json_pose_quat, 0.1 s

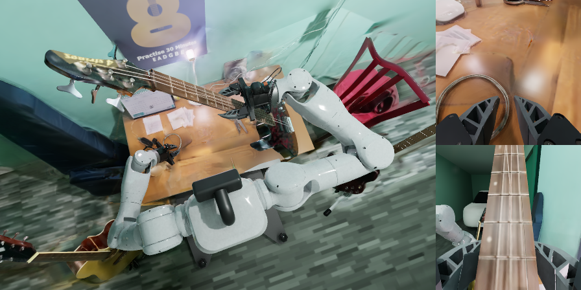R 302 -90 557, 6 100 -4, 100 -6 -1, 53. L 360 141 23, 23 -64 -73, -94 -34 0, 20. Camera 17 8 1245, 23 -7 -97, -31 -95 -1
{"right": {"position": [0.302, -0.090, 0.557], "rotation": [0.475, -0.529, -0.492, -0.502], "gripper": 0.053}, "left": {"position": [0.360, 0.141, 0.023], "rotation": [0.211, 0.761, -0.535, 0.300], "gripper": 0.020}}

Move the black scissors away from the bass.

{"right": {"position": [0.304, -0.092, 0.560], "rotation": [0.474, -0.528, -0.490, -0.506], "gripper": 0.012}, "left": {"position": [0.366, 0.124, 0.055], "rotation": [0.210, 0.762, -0.534, 0.299], "gripper": 0.024}}
